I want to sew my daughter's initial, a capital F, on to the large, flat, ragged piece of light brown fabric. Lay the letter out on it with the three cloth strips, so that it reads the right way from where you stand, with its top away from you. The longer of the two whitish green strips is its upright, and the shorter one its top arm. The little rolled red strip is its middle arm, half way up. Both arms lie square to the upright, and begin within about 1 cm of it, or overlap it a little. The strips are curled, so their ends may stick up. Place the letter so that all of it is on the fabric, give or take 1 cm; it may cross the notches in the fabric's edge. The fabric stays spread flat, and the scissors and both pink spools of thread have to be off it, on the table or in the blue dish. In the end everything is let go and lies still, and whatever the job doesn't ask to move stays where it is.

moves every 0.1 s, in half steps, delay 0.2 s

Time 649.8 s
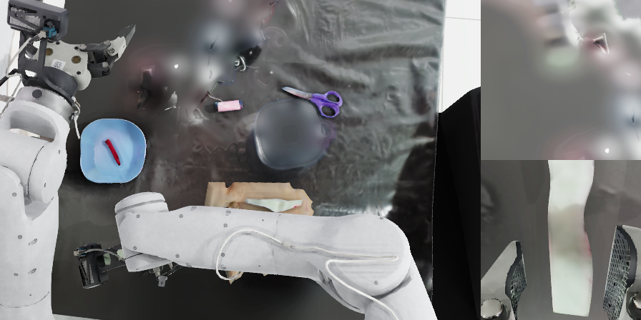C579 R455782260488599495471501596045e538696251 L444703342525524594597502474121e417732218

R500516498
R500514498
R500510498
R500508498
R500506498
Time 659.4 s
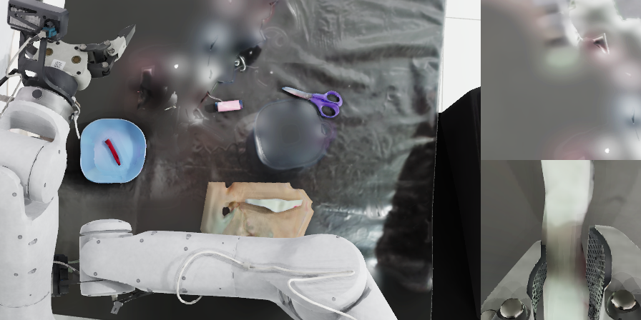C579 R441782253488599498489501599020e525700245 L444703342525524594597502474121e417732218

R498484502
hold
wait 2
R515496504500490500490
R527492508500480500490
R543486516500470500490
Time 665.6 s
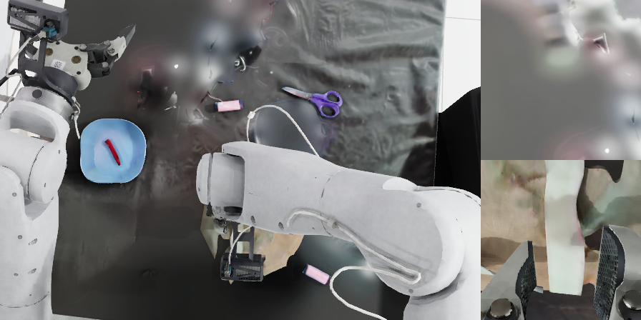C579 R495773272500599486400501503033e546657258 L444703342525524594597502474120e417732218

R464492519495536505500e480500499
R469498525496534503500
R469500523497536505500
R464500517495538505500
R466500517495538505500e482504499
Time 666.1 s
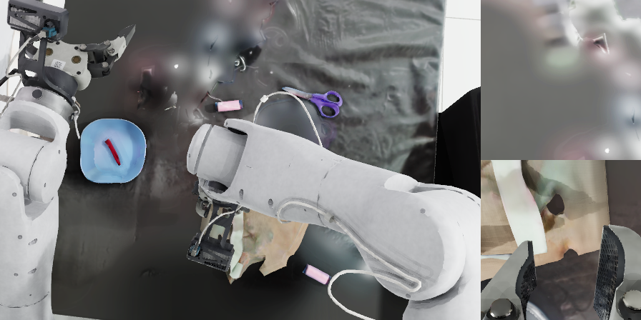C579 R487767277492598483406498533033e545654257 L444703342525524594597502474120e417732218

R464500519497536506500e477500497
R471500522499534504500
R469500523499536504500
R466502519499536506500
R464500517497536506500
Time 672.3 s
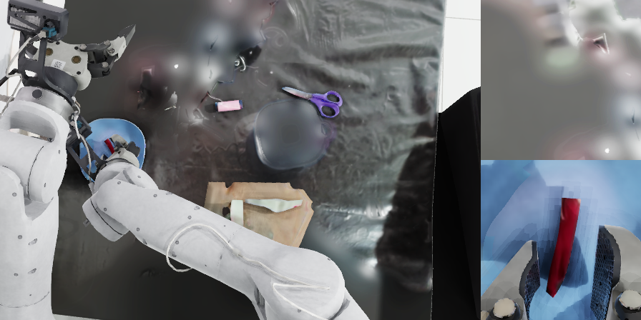C579 R435783306474584548574486566029e518703240 L444703342525524594597502474120e417732218

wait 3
R500500500500500500476
R500500500500500500476
R500500500500500500485
hold
hold
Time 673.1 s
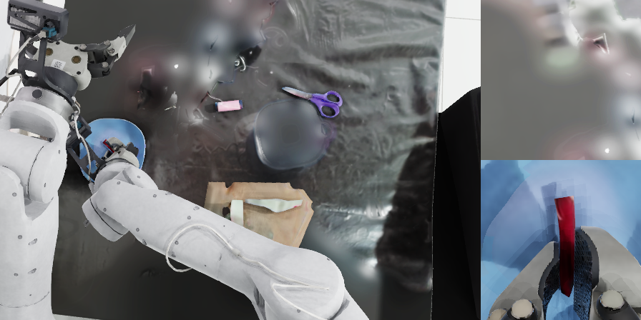C579 R435783306474584548574485566007e518703240 L444703342525524594597502474120e417732218

hold
R500488498
R500476498
R498452502
R499432504500500502505
R497450506
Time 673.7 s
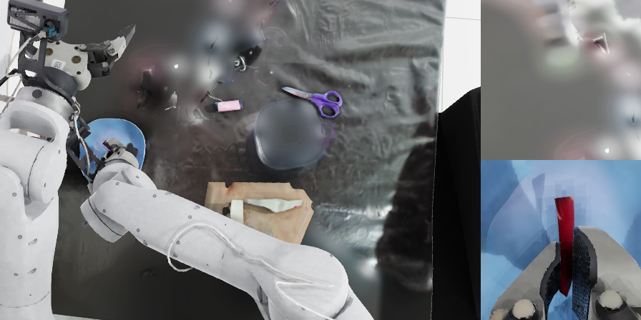C579 R436780305475585547574485566005e519702241 L444703342525524594597502474120e417732218

R497478506
R500496502
R498496502
R498496502
hold
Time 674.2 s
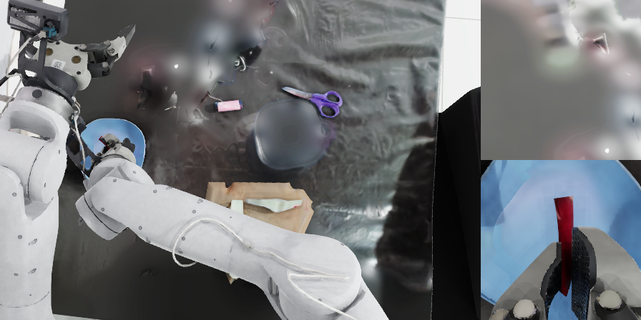C579 R436774306474584547574486566005e523700245 L444703342525524594597502474120e417732218

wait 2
R522492485500492500500
R546486471500484500500
R566488468502482500500
R572490470502482500500
R572490466500480498500
R552494479500486498500
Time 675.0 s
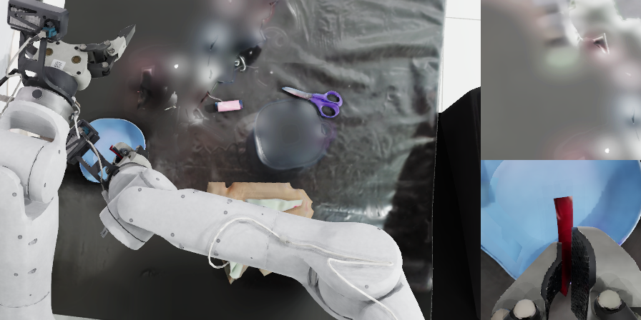C579 R443770300468584544567486573004e537700249 L444703342525524594597502474120e417732218

R550494479500486498500e564504499
R556494468500482500500e578504495
R567494462500482500500
R549498477500488500500
R549500477500486500500
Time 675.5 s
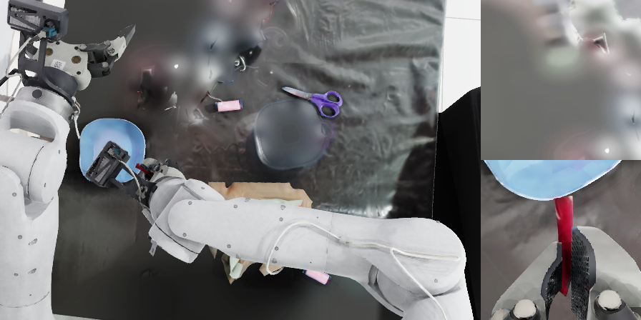C579 R456768292462584539554486583004e556700250 L444703342525524594597502474120e417732218

R558500468500482500500
R572500464500480498500
R551502477500488498500
R549504477502488498500e553500478
R556504466502482500500e565498471
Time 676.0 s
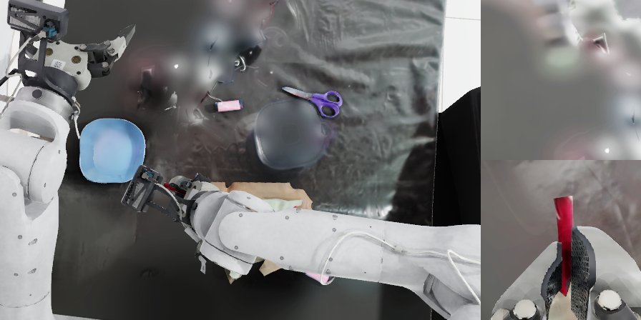C579 R469767285457584533542486590004e573697248 L444703342525524594597502474120e417732218

R569506460498482500500
R551506475498488498500
R551508477500488498500
R556508468500482500500
R571512462500482498500
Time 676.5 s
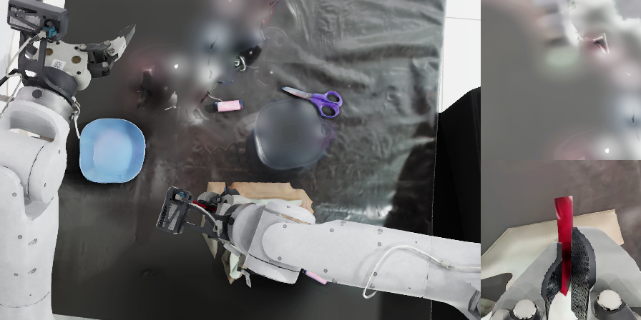C579 R481767277452584527529486595004e587695242 L444703342525524594597502474120e417732218

R551508477500490498500
R549508475500488498500e541494464
R556508468500482500500e548492455
R565510463500482500500
R549508475500490498500
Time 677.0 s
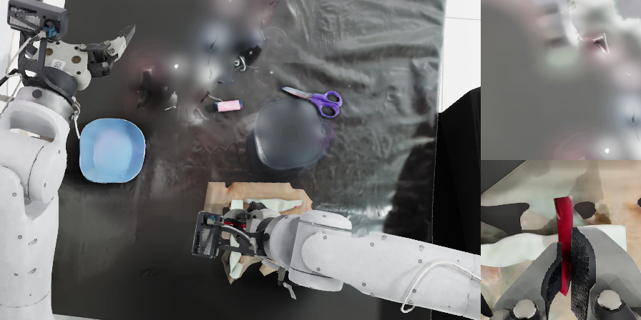C579 R494769270449584520514485598004e598692234 L444703342525524594597502474120e417732218

R534522483498494498500
R524534486500494500500
R526540486500494498500
R518530487
R509524493
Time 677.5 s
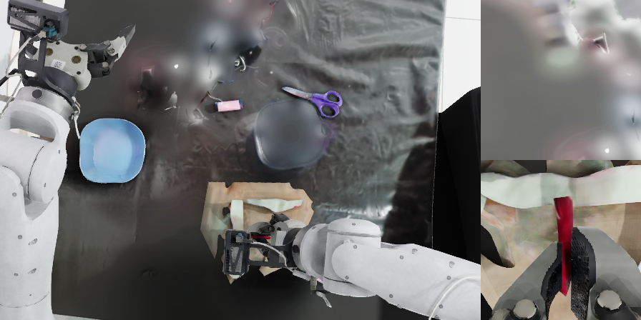C579 R503773265447584515504485599004e605690227 L444703342525524594597502474120e417732218

R503524495
R501524496
R501520496
R501518496
R502518498
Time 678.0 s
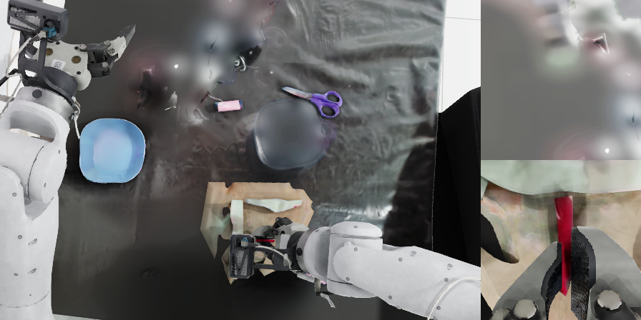C579 R504778264448584514503485599004e604692226 L444703342525524594597502474120e417732218

R502520498
R501514496
R501508496
R500504498
R500504498
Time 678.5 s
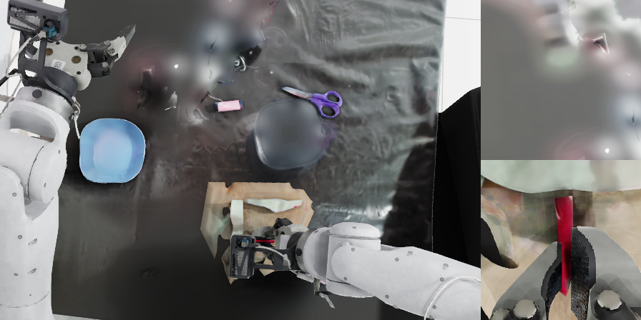C579 R505781264448584514503485599004e604693227 L444703342525524594597502474120e417732218

R501504496
R501504496
hold
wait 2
R500500500500500500516
R500500500500500500516
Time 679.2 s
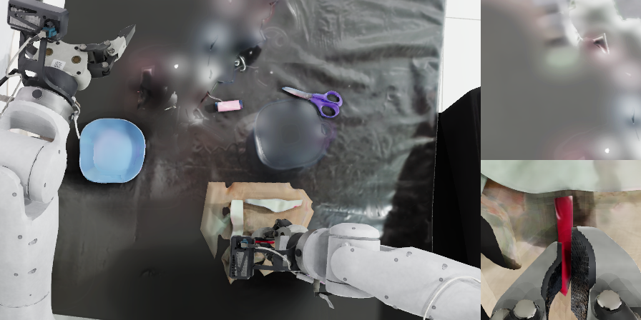C579 R505782263448584514503485599004e604693227 L444703342525524594597502474120e417732218

R500500500500500500512
hold
hold
hold
hold
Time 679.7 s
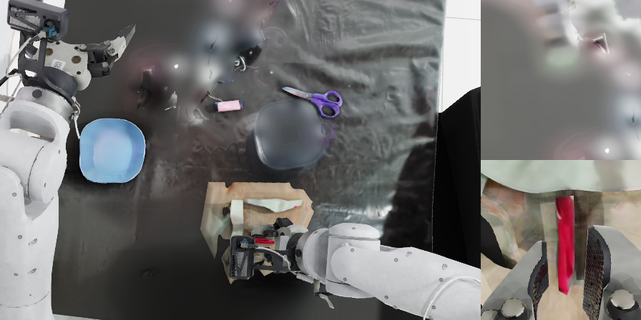C579 R505782263448584514503485599019e604693227 L444703342525524594597502474120e417732218

R500480500
R500458500
R499430506
R499414510
R500406526498500500500
R502406540494502501500
R502406558494502501500e500474512
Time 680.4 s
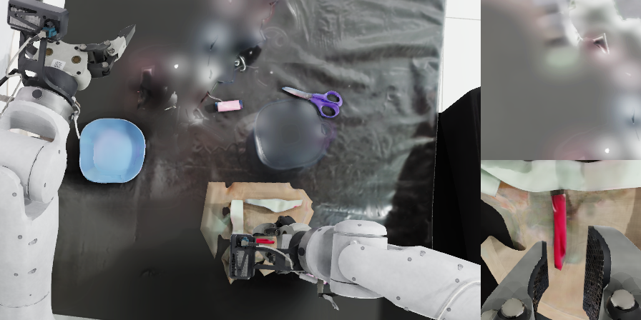C579 R505769263448585512503488599019e606688226 L444703342525524594597502474120e417732218

R503408562494502501500e494478517
R501408566494504501500
R501408564494504501500
R501406564494502501500
R503406564494502501500
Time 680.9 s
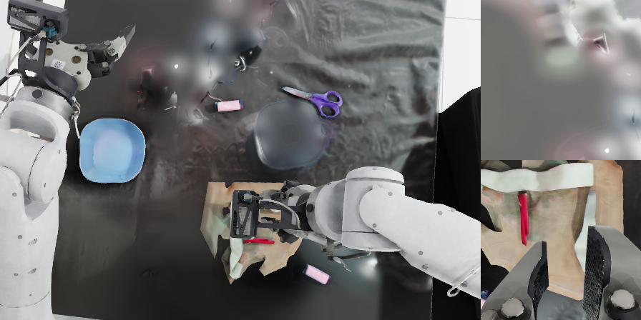C579 R506747275448585506506497600019e606681230 L444703342525524594597502474120e417732218

R500442542
R499476520e495500507
hold
hold
hold
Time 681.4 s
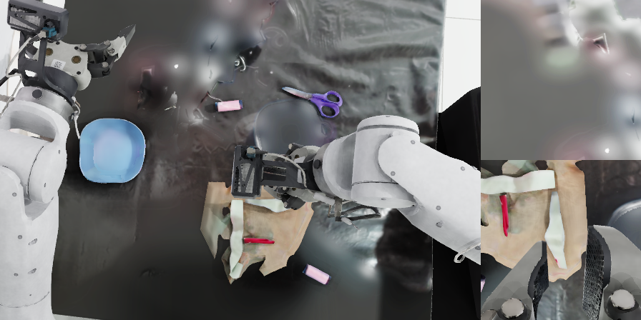C579 R506734284448585503507501600019e603675234 L444703342525524594597502474120e417732218

hold
hold
hold
hold
hold
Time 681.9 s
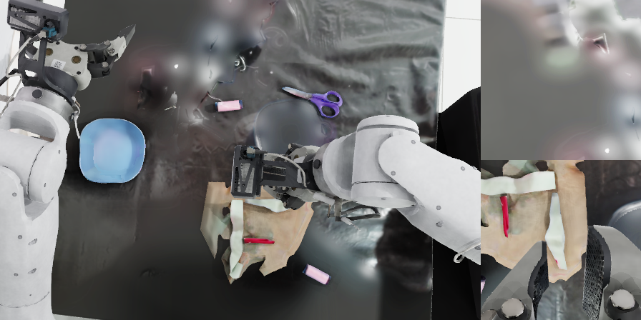C579 R506733284448585503507501600019e603676234 L444703342525524594597502474120e417732218

hold
hold
hold
hold
hold
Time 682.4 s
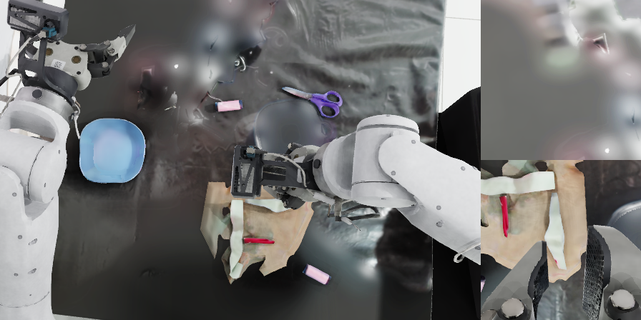C579 R506733284448585503507500600019e603676234 L444703342525524594597502474120e417732218

hold
hold
hold
hold
hold
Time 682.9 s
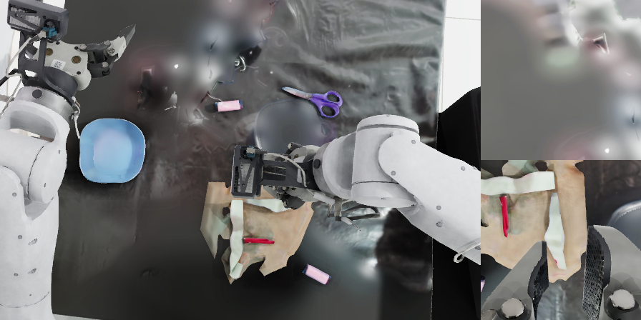C579 R506733284448585503507500600019e603676234 L444703342525524594597502474120e417732218

done
